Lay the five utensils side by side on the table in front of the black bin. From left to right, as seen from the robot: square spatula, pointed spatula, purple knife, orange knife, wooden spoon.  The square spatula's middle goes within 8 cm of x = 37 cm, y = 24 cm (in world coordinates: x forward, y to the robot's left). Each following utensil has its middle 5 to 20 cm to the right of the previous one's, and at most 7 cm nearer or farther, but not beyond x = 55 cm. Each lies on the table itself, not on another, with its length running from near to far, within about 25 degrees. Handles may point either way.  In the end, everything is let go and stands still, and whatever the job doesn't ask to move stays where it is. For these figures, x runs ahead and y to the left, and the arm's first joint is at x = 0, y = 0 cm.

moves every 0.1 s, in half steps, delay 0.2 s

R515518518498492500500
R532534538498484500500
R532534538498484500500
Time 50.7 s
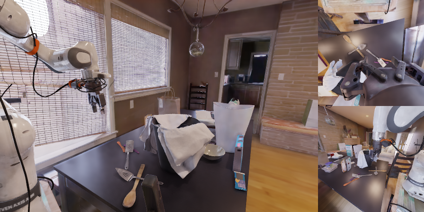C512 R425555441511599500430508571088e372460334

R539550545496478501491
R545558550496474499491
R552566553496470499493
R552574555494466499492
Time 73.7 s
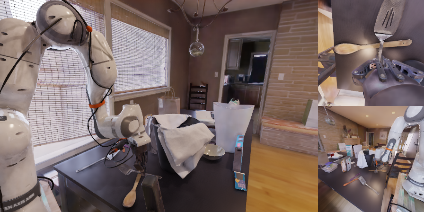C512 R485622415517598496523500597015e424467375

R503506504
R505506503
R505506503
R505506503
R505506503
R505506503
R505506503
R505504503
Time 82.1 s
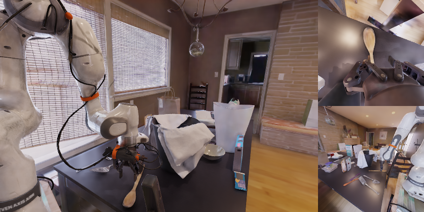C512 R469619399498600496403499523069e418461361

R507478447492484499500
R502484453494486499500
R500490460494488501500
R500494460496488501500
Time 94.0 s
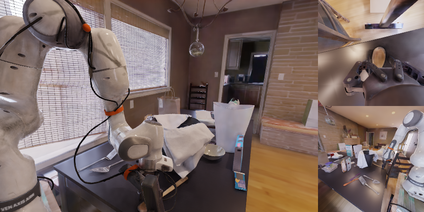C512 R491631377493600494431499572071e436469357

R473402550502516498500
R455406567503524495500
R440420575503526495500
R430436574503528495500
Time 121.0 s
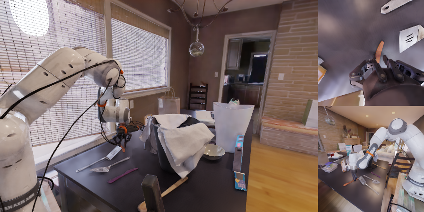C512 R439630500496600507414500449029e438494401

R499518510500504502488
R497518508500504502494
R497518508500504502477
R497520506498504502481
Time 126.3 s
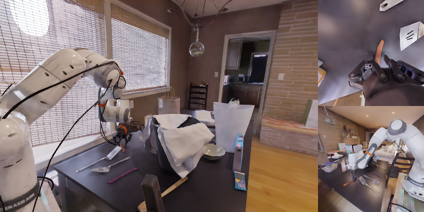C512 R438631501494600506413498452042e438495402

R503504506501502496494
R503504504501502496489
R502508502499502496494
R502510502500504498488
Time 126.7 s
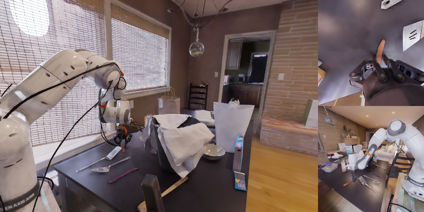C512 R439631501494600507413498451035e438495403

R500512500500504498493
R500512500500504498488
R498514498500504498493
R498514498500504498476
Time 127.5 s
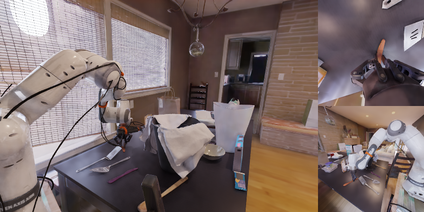C512 R439631502495600508413499451023e438495403

R498460498
R497450496
R499440494
R501448490
R500460482496504499490
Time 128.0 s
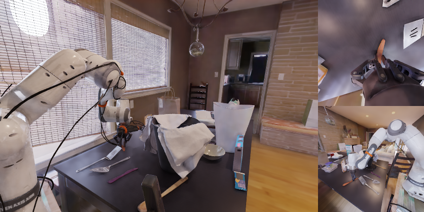C512 R439628504495599509413500451023e438494402

R499472478494504501490
R497478476494502501490
R495480477494502501490
R495480478
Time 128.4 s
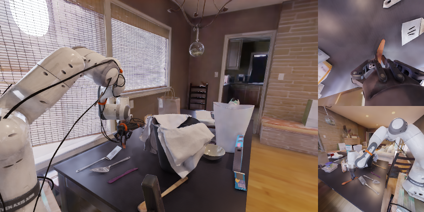C512 R439626504496599509413501452023e437493401

R497482480
R498484486
R499490490
R499496496
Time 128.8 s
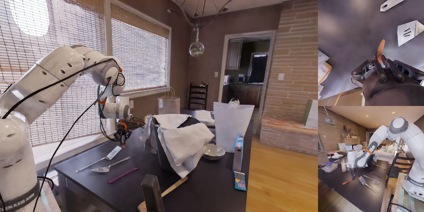C512 R439624502495600507412499452023e437491400

hold
R500504502
R501504504
R501504504
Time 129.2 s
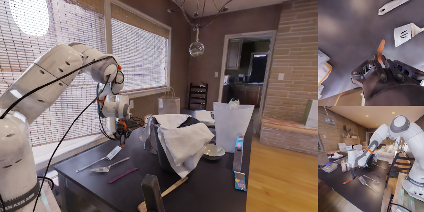C512 R439623501496600507412499452023e436490399

R501504506
R501504506
R501504506
R501504506
R501504506
R500472498500510500490
R499442490500518500490
R500418460502528500490
R501400423502534500490
R507418392500536498490
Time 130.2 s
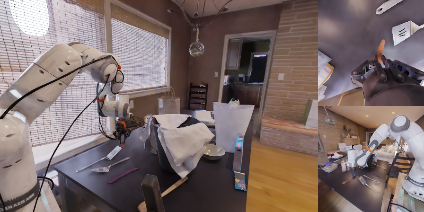C512 R439619502494600508409498459023e435487397

R513440375501538496490
R512464385501532496490
R511484389503532495490
R513492393503534495490
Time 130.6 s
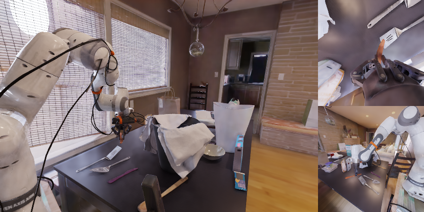C512 R441610489495600509403498476023e431477388

R515496401504532497490
R522498400505534495490
R529500401505536495490
R528500409505534495490
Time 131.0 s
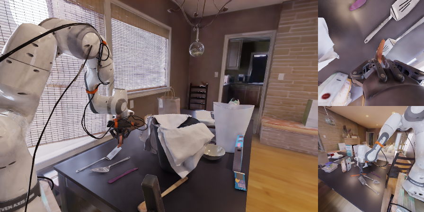C512 R443611475496599510400497493023e427471381

R530502411505536493490
R534504410505536493490
R531502421505532493490
R533504419505534495490
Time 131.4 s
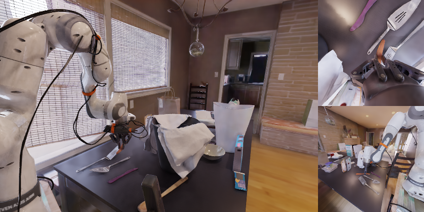C512 R448614461499599512401498514023e424467377

R537504418505536495490
R534504425505534495490
R538504422505534493490
R539504420505534493490
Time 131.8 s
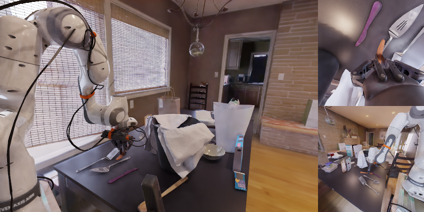C512 R453617449502599513405498532023e423466374

R538502426505530493490
R538502426503530494490
R540504426503530494490
R539502430503530494490
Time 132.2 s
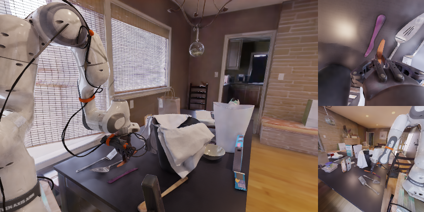C512 R459620438504599513411498546023e424465372

R543504429505530493490
R543504429505528493490
R543504429503528494490
R541508434503524495490
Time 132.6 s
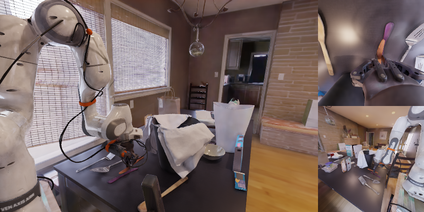C512 R467622426509599513421499561023e425465371

R537510444503520495490
R532512455503516495490
R526514466504512497490
R517518479502508498490
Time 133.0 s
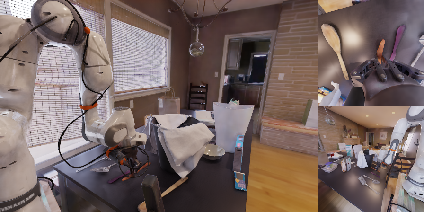C512 R475624415513598512431500572023e426466370

R512520486
R511522490
R509522495
R510518499
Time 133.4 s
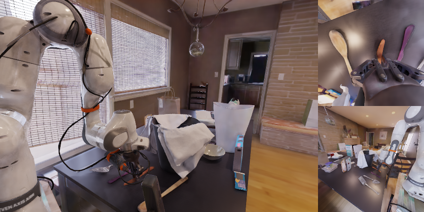C512 R477626411513598512434500575023e428467371

R508520503
R509520505
R509522507
R507518507502494498522
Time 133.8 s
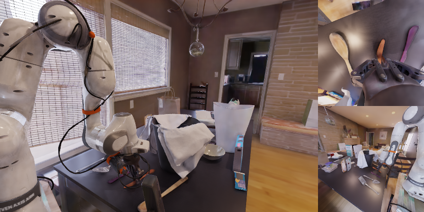C512 R477628410513598512435500576023e430468372

R507512509502494498522
R507508509502494498522
R507504509502494498514
R507504507500494498505
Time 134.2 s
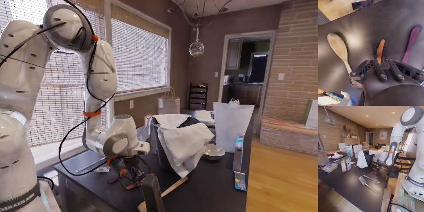C512 R477630410513598512435499576040e431470373

R505504507
R505504505
R503504506
hold
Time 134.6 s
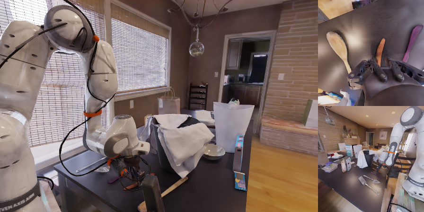C512 R478630410514598512434500575044e432470374

hold
hold
hold
hold
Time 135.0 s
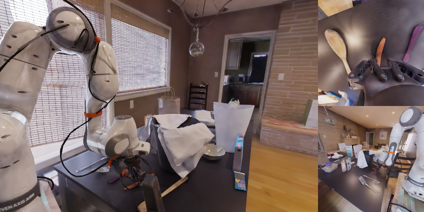C512 R478631411514598513433500574044e432470373

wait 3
R500474498
R500450498
R500434498500500500515
R499424492500502500515
R496426484498502500526
R491434479496500501517
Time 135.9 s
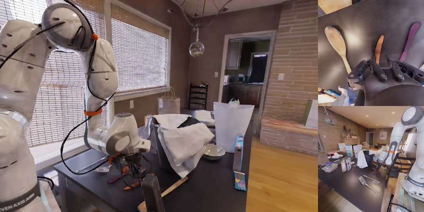C512 R479626413514598514433499574057e430468370

R489442477496500501528
R489450477496500501521
R489464477494500501512
R489476477494500501500
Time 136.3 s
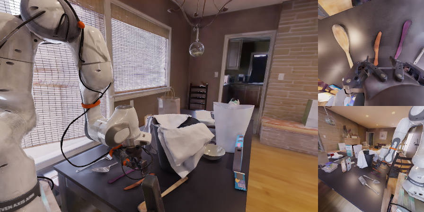C512 R479617414514598515433498574087e425464363

R489486477
R489490481
R491492481
R492490483
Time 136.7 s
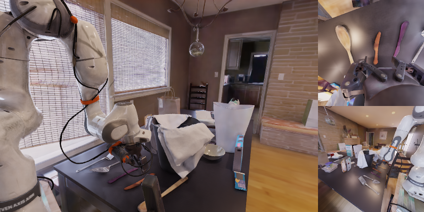C512 R479616413514598515433498574088e422462361

R494490485
R497490490
R497494494
hold
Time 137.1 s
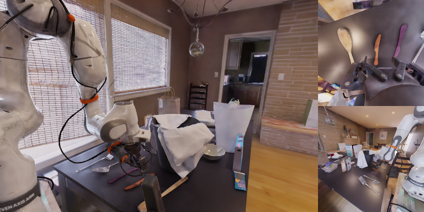C512 R478615411513598513433499574088e420461361

hold
hold
R503502504
R503502504
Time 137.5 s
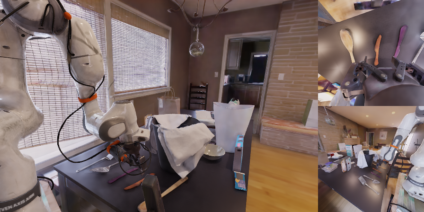C512 R478615411514598513433500574088e419461361

R503502504
R503502504
R503502504
R503502504
R503502504
R503502504
R502502502
R502504502
R500504502
R500504502
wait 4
